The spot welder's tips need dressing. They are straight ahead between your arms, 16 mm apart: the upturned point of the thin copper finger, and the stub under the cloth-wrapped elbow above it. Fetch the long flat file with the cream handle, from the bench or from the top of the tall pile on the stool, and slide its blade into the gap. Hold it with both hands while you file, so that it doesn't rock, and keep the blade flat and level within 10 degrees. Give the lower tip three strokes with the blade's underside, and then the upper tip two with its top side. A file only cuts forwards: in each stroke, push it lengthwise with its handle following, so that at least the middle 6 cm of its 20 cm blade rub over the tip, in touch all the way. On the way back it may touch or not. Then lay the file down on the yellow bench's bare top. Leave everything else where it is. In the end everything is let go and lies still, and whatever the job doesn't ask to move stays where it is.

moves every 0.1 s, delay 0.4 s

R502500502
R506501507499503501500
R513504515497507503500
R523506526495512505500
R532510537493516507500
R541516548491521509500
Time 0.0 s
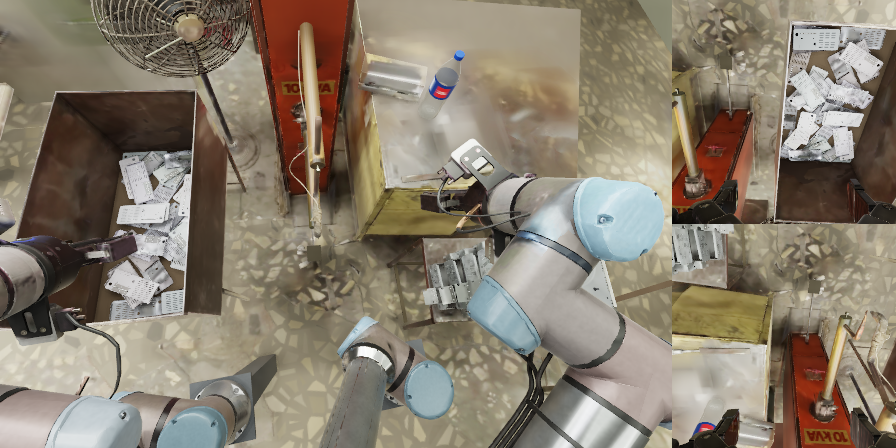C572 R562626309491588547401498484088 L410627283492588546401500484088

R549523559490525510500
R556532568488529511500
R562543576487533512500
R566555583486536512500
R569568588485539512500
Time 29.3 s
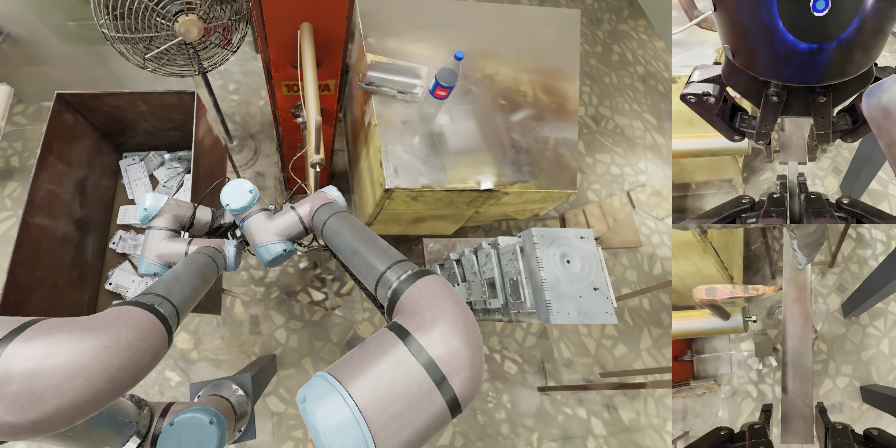C572 R472722312515599500499500400037 L462720312573568499499500400010

R499501500500500500474
R499500500500500500474
hold
hold
hold
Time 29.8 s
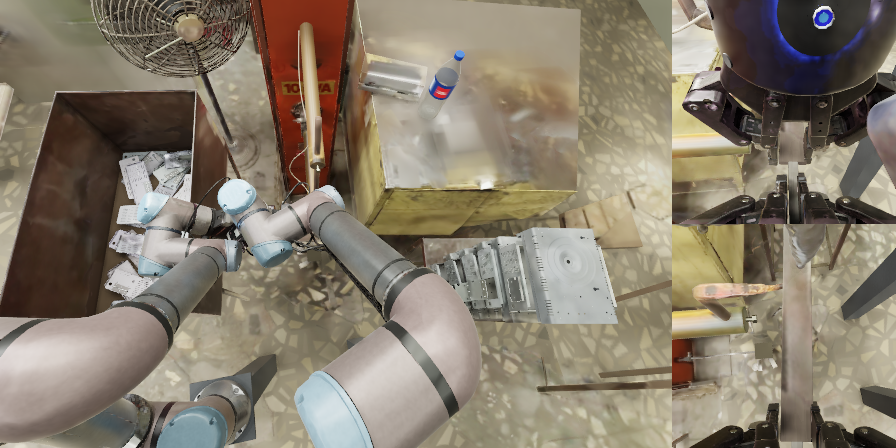C572 R472722312516599500499500400027 L462720312573568499499500400010

hold
R502501500 L503500500
R504501500 L505500500
R506501500 L507500500
R508501500500500501490 L509501500500500500490
R509502500 L510501500
R510502500500500502490 L511501500500500501490
R510502499 L511501499
R510502499 L511501499
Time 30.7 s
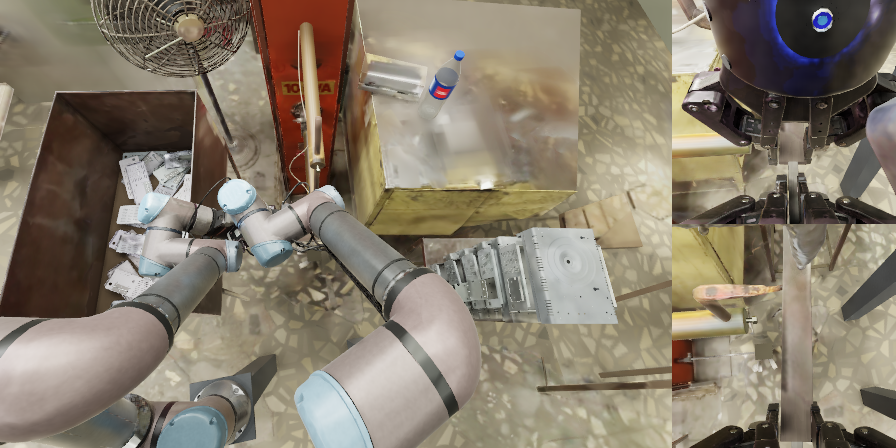C572 R473722312516599500499500400027 L463720312573569500499500400010

R510502499 L511501499
R510501499500500502490 L511501500500501501490
R510501500 L511501500
R510501500 L511501500
R510501499 L511501500
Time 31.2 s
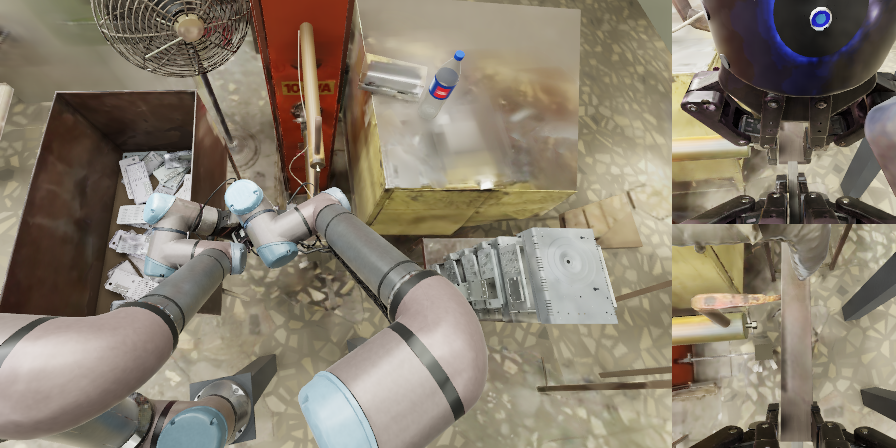C572 R475722312515599500499500400027 L466721312572569500500500400010

R510501499500500502490 L510501500499500501490
R510501499 L510501500
R510501499 L510501500
R510501499499500502490 L510502500
R510501499 L510502500500500501490
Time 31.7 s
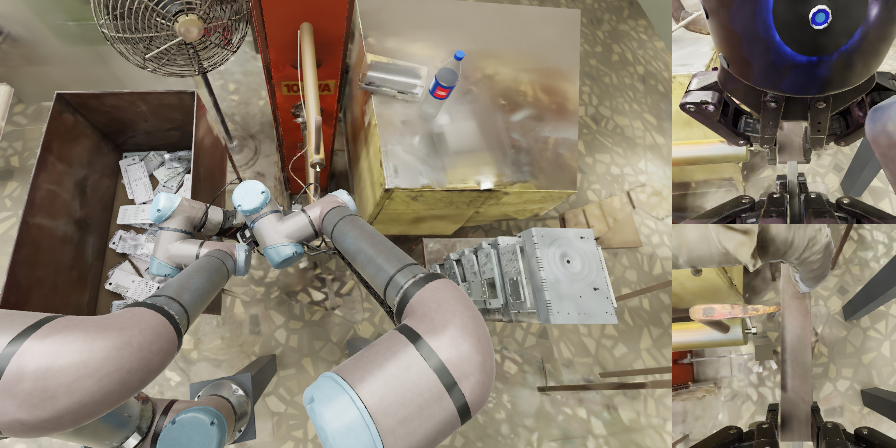C572 R478723312514599500499500400027 L469721312571570499499500400010

R510501499 L510502500
R510501499500500502490 L510502499
R510501499 L510502499500500501490
R510501499 L510502499
R510501499500500502490 L511502499500500502490
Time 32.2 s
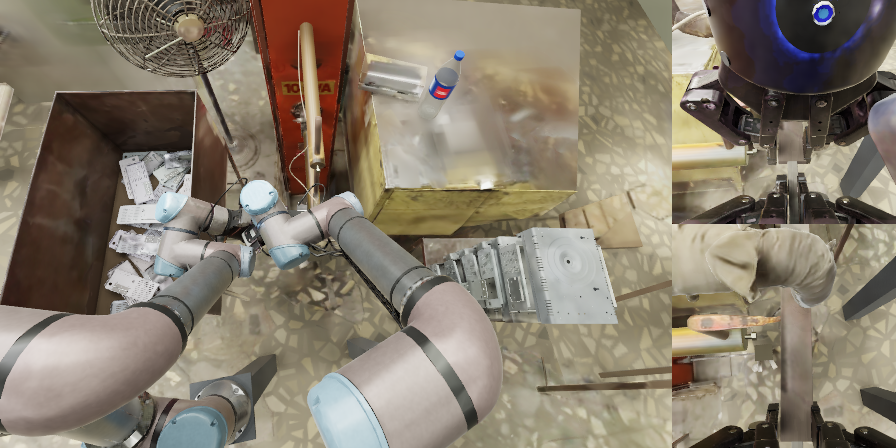C572 R481723312513599500500500400027 L472721312570571499499500400010

R510501499 L511502500
R510501499500501503490 L511502500
R509501499 L510502500
R509501499 L510501500500500502490
R509501499500500503490 L510502500
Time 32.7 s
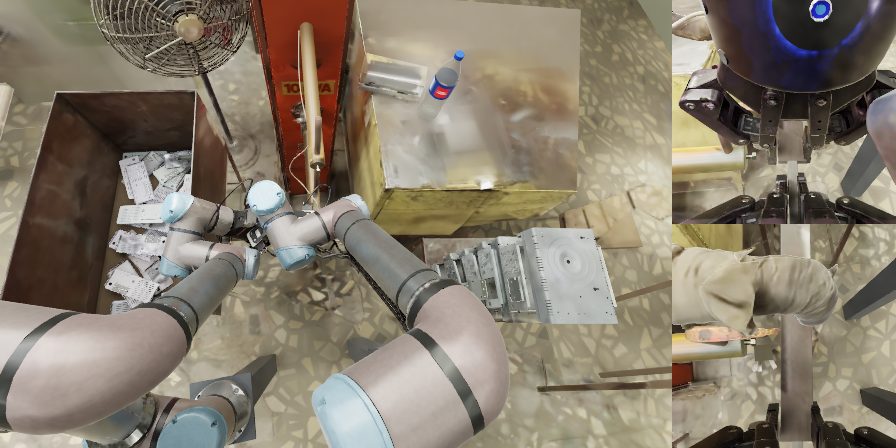C572 R484723312511599500500500400027 L474722312569572499499500400010

R510501499 L510502499
R510501499 L510501499500500502490
R510500499500500503490 L510501499
R510500499 L510501500
R510500500 L510501500500500502490
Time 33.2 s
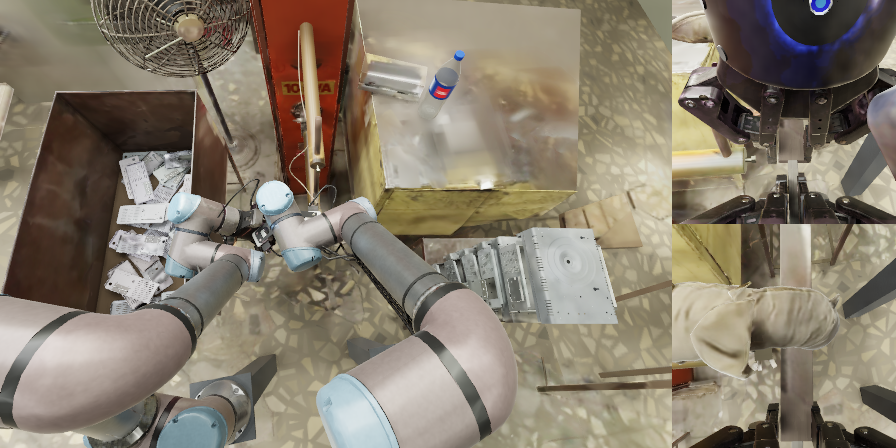C572 R487723312509600500499500400027 L477722312568573500499500400010

R509500500500500503490 L510501500
R507497500 L507499500
R504495499 L504497500
R496494499500500500490 L497496500
R489494499500500498490 L489496500500500498490
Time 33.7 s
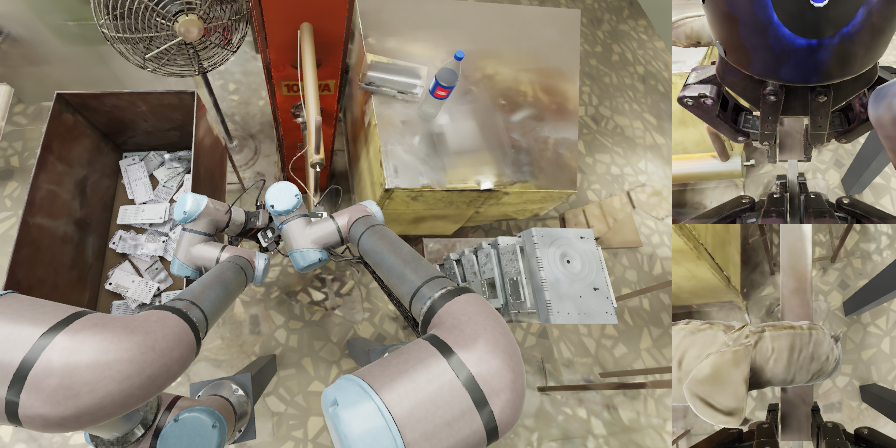C572 R490724312507600500499500400027 L480723312567574500499500400010

R483495500500500496490 L483496500500500497490
R478496500500500495490 L479497500500500495490
R477497500500500495490 L477497501500500495490
R477498500500500495490 L478497501500500494490
R479499500500500495490 L479497501499500494490
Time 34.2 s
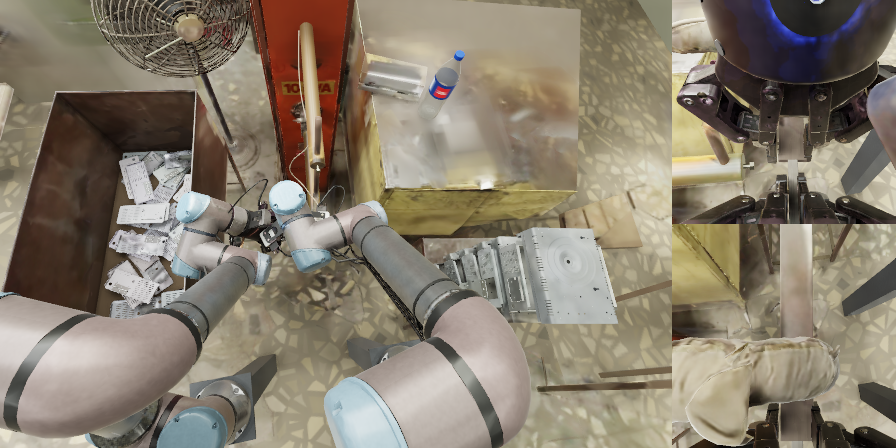C572 R490723312506600500499500400027 L481722312566575500499500400010

R484499500500500496490 L485498500499500496490
R486499500500500497490 L486498500500500496490
R487498500500500497490 L487498500500500496490
R487498500 L487498501500500496490
R487498501501500497490 L487498501500500496490
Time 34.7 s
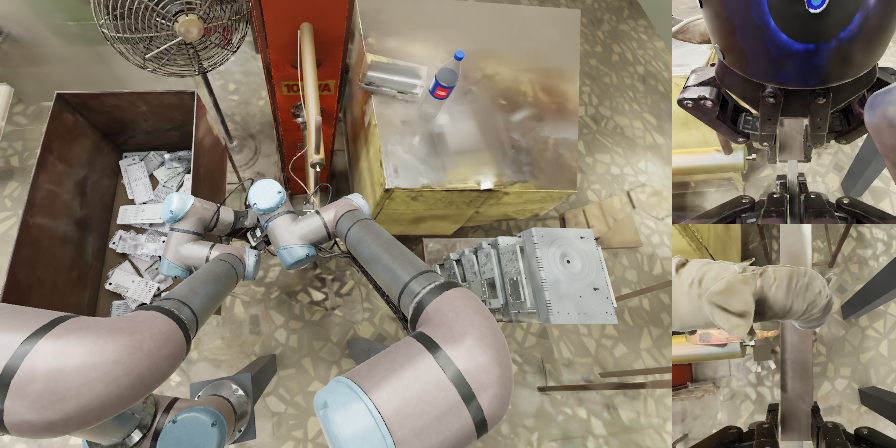C572 R484722312511599499499500400027 L474721312570572500499500400010

R488498501 L488498501500500497490
R489498500500500497490 L489498501
R490498500 L490498500500500497490
R491498500 L491498500
R491498500500500498490 L492498500
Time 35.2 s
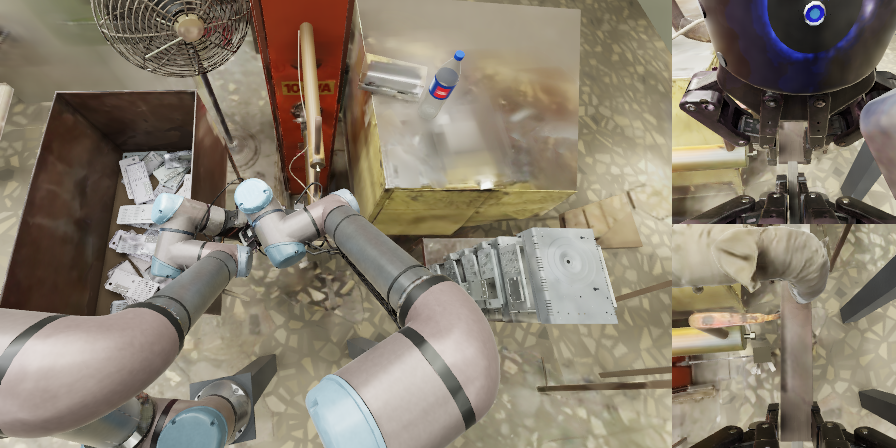C572 R479722312515599499499500400027 L470720312573569500499500400010

R492498500 L492498501499500498490
R493499501 L493498501
R494499501 L494499501499500498490
R494499500500500499490 L494499501
R495499500 L495499501
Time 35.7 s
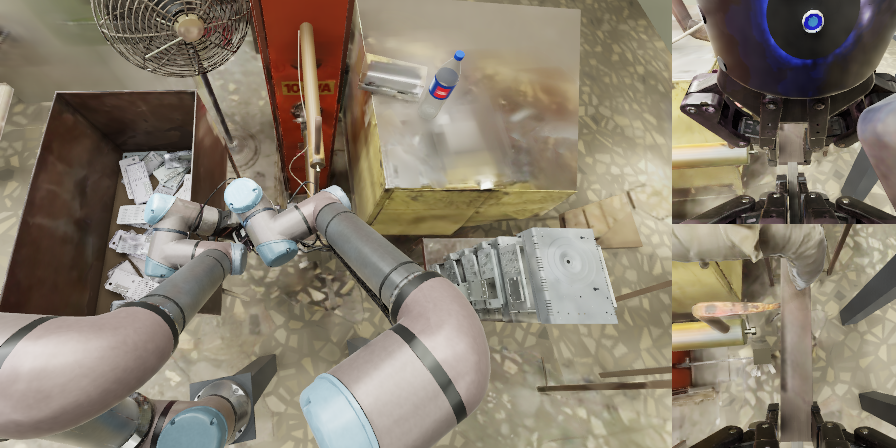C572 R477721312517599499499499400027 L467719312574567500499500400010

R496499500 L496499500
R496499500500500499490 L496499500500500498490
R496499500 L496499500
R496499500 L496499501
R496499500501500499490 L496499501
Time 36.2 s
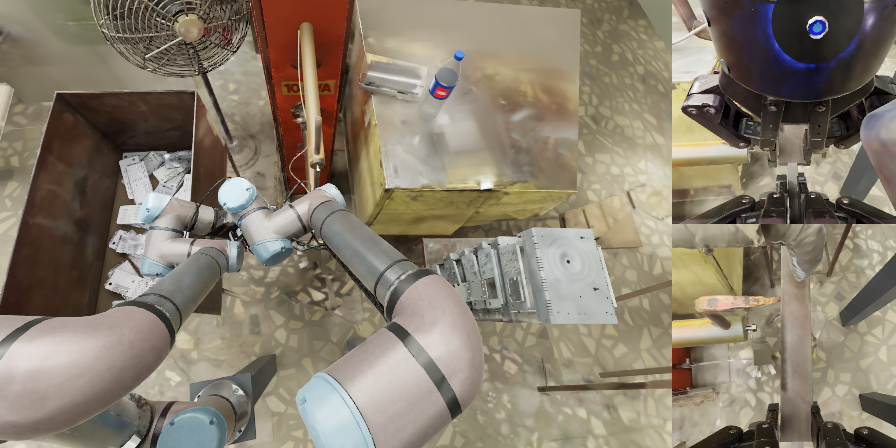C572 R474721312519598499499500400027 L465719312575566499499500400010

R496499500 L496500501
R496499500 L496500501500500498490
R496499500500500499490 L496500501
R496499500 L496500500
R497499500 L497500500
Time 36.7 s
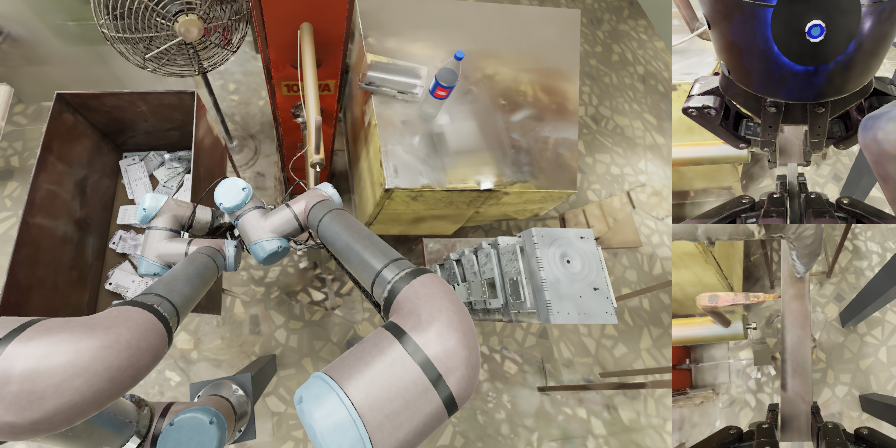C572 R473721312520598499499500400027 L464719312576565499499500400010

R498499500 L498500500
hold
hold
hold
hold
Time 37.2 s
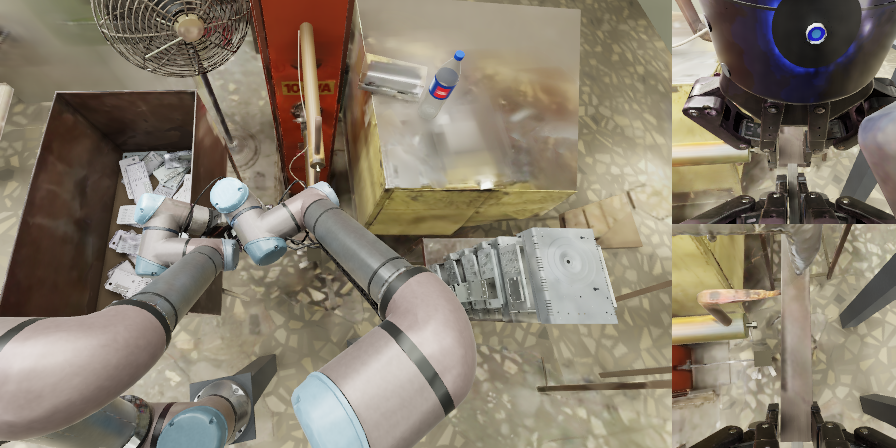C572 R472720312521598500499500400027 L463718312576564499499500400010

hold
R500502500 L500502500500500502490
R500504500500500503490 L500504500500500503490
R500505500500500504490 L500506500500500505490
R500507500500500506490 L500507500500500506490
R503505500500500505490 L503506500500500505490
R506503500500500504490 L506504500500500504490
R508502499500500503490 L508503499500500503490
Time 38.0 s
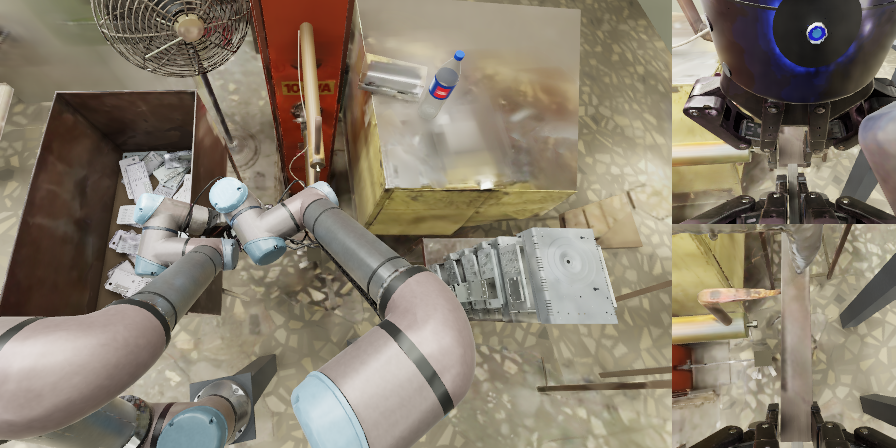C572 R472721312520598500499500400027 L462719312576565499499500400010

R510501499 L510502499
R511501499 L510502499
R511501499500500502490 L511502499500500502490
R511501499 L511501499
R512501499 L512502499500500502490
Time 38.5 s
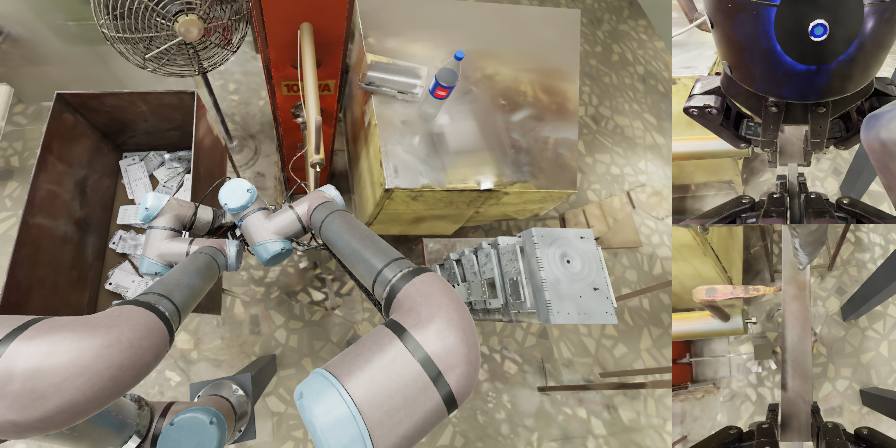C572 R473722312516599500499500400027 L464720313574568499499500400010

R512501499 L512501499
R512501499500500502490 L512501499500500502490
R512501499 L512501499
R512501499 L512501499500500502490
R512501499500500502490 L512501499
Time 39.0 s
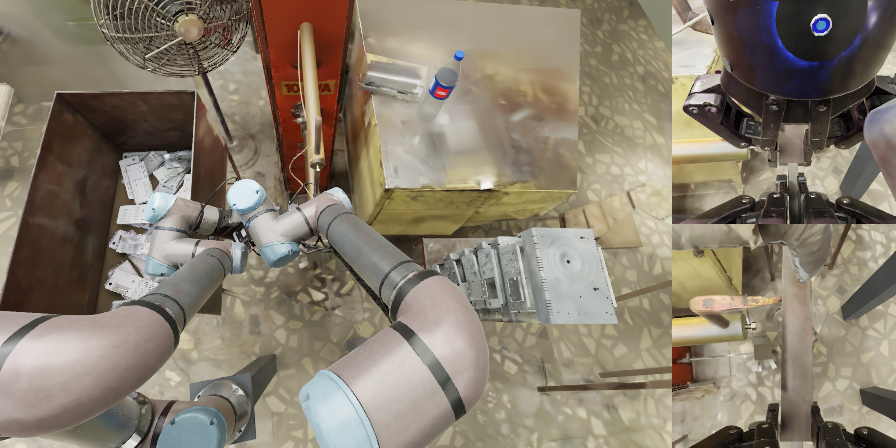C572 R476723312515599500499500400027 L467721312573569499499500400010

R512501499 L512501499500500502490
R512501499 L512502499
R512501499500500502490 L512502499500500502490
R512501499 L512502499500500502490
R512501499500500503490 L512502499500501502490
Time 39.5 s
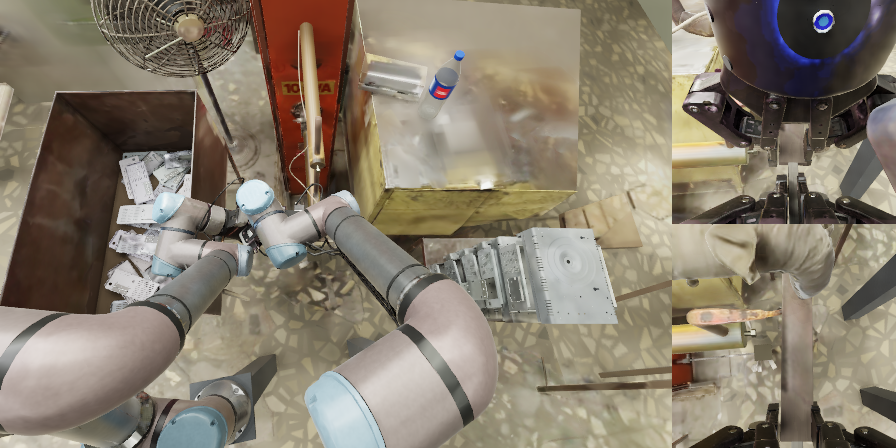C572 R480723312513599500499500400027 L470721312571570499499499400010

R512501499 L511502499500501503490
R512501499 L511502499
R512501499500500502490 L511502499
R512501499 L511501499501500503490
R512501499500500503490 L512501499
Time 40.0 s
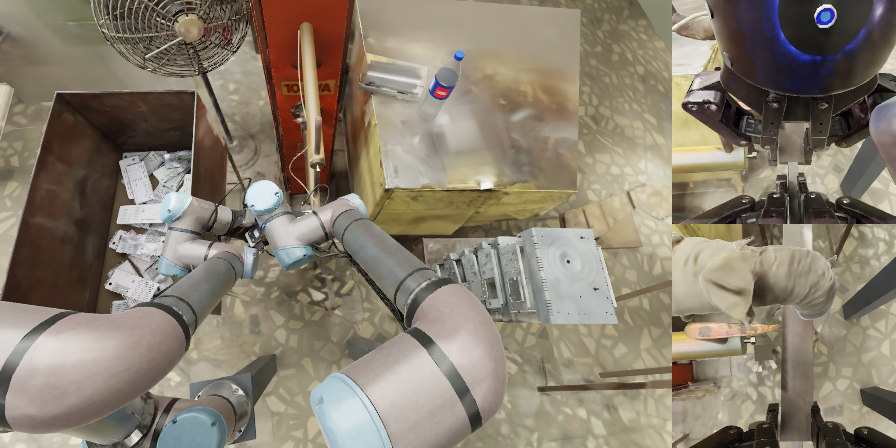C572 R483723312512599500499500400027 L473721312570571499499499400010

R512501499 L512501499
R512501499 L512501499500500503490
R512501499500500503490 L512501499
R512501499 L511501499500500503490
R512500500500500503490 L511501499
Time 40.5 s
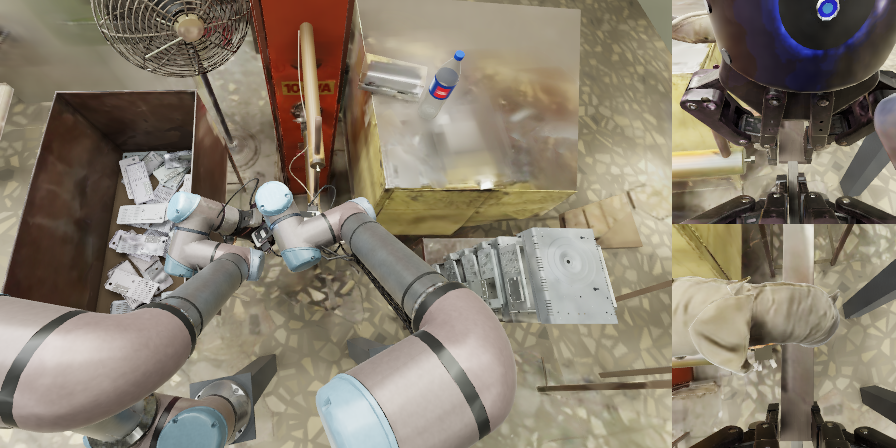C572 R487724312509600500499500400027 L477722312568573499499500400010

R508498500 L508499499
R505495499 L505496499
R497495500500500500490 L497496499
R489495500500500498490 L489495500500500498490
R483496500500500496490 L483496499500500497490
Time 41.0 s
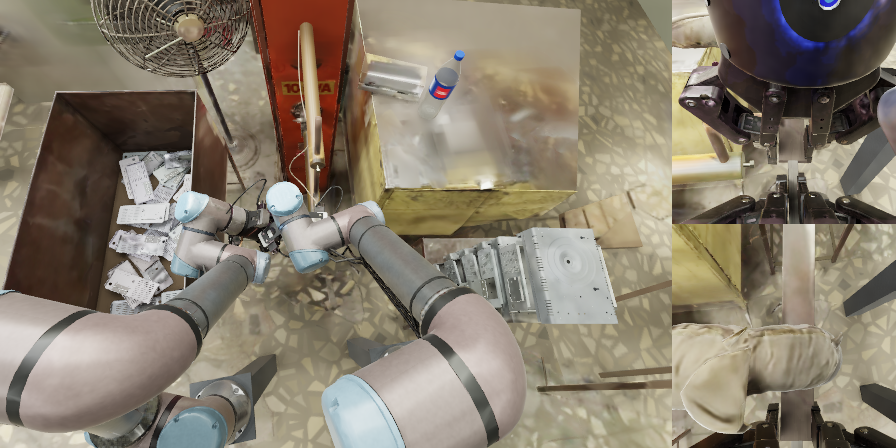C572 R490724312507600500499500400027 L481723312567575499499500400010

R479496500500500495490 L478496500500500496490
R477497500500500495490 L477496500500500495490
R477498500500500494490 L476496500500500494490
R479499500500500495490 L479497500500500495490
R479499500500500495490 L479496500500500495490
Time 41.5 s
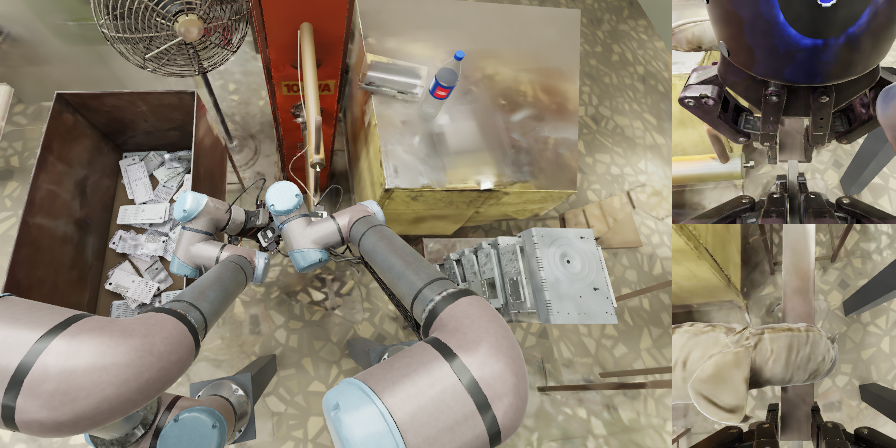C572 R489723312507600500499500400027 L480722312567574499499500400010

R479498500500500495490 L479496500500500495490
R478498500500500494490 L478495500500500494490
R478497500500500494490 L477494500500500494490
R477497500500500494490 L477494500500500494490
R477497500500500494490 L476494500500500494490
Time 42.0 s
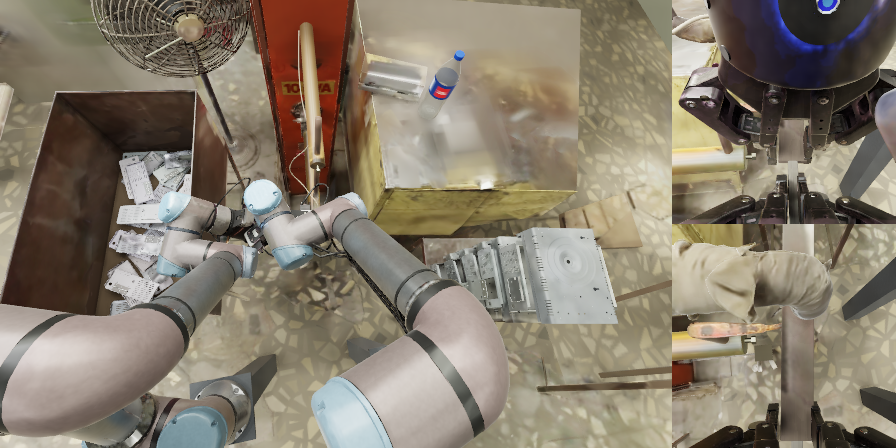C572 R483722312512599500499500400027 L473721312571571499499500400010

R479497500500500495490 L478495500500500495490
R485500500500500498490 L484498500500500498490
R490502500500500500490 L490501500501500501490
R495505500500500503490 L495503500501500503490
R498506500500500505490 L498505500500500505490
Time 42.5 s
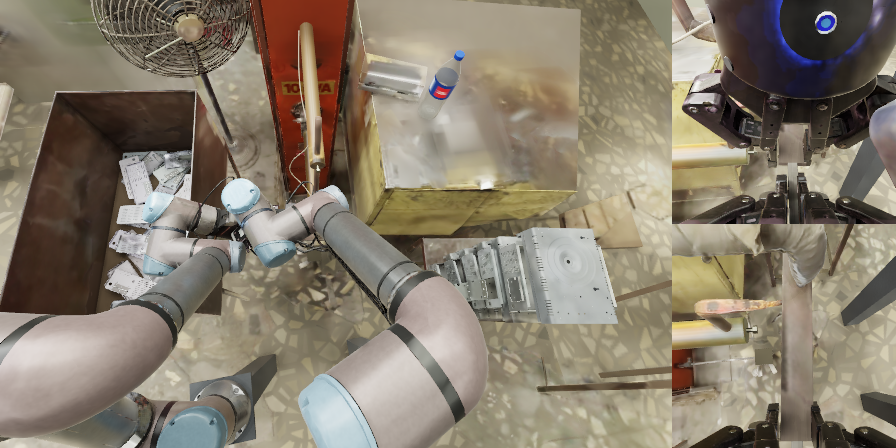C572 R475721312518598500499500400027 L466719312575566499499499400010

R502506500500500505490 L502505500500500505490
R506505499499500504490 L505504499500500504490
R509503499 L508502499500500503490
R510502499 L510501499
R511501499 L511501499
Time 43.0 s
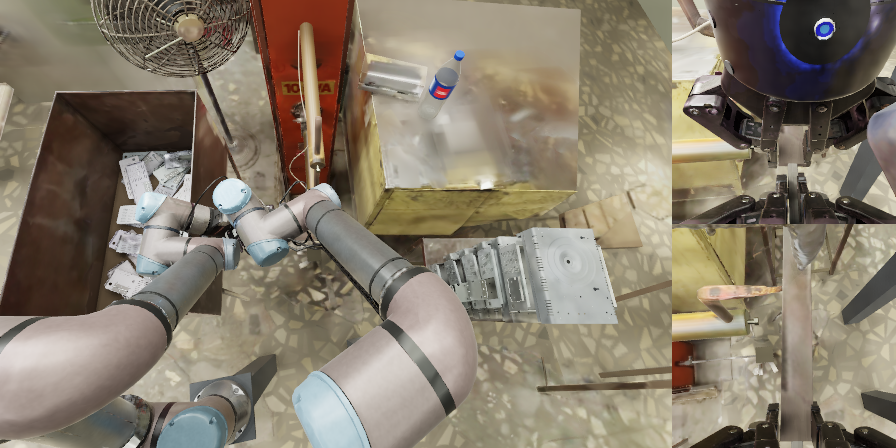C572 R472722312518598500499500400027 L462719313575566499499500400010

R512501499500500501490 L511501499501500502490
R512501499 L512501499
R512502499500501502490 L512501499
R512502499 L512501499500500502490
R512502499 L512501499
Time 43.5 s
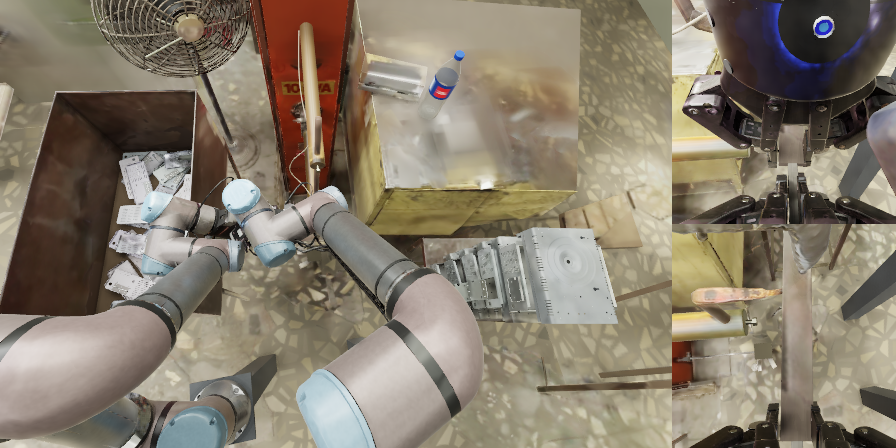C572 R474723312515599500500500400027 L465720312573568499499499400010

R512502499500500502490 L512501499
R512501499 L512501499500500502490
R513501499 L512501499
R513502499500500502490 L512501499
R513502499 L512501499
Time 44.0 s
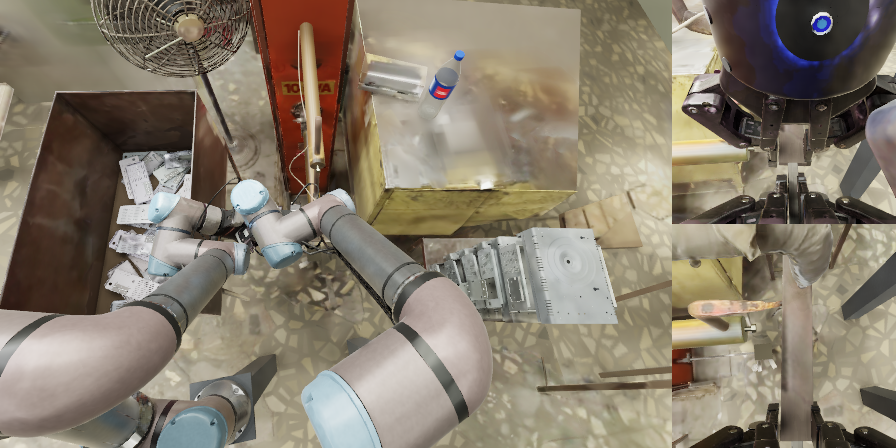C572 R477723312514599500499500400027 L468721312572569499499500400010

R512502499 L512501499500500502490
R512502499500500502490 L512501499
R513502499 L512501499
R513501499 L512501499500500502490
R513501499499500502490 L512501499
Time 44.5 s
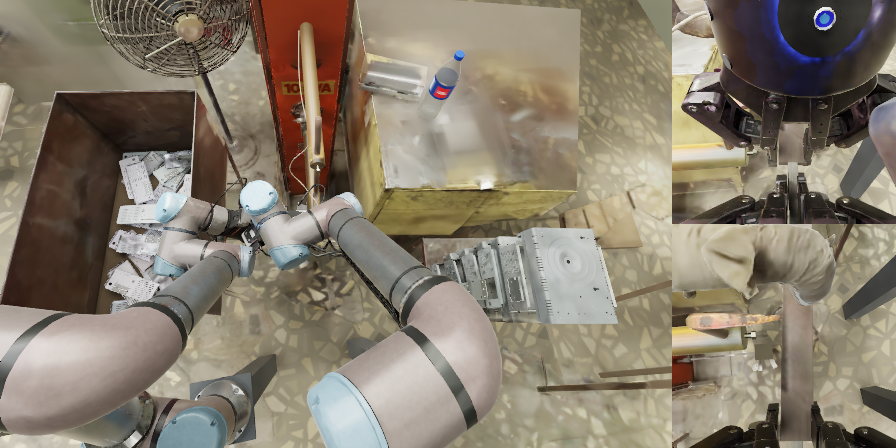C572 R481723312512599500499500400027 L472721312571571499499500400010

R513501499 L512501499500500503490
R512501499499500502490 L512501499
R509501499 L509501499
R509501499500500502490 L508501499
R508501499 L508500499
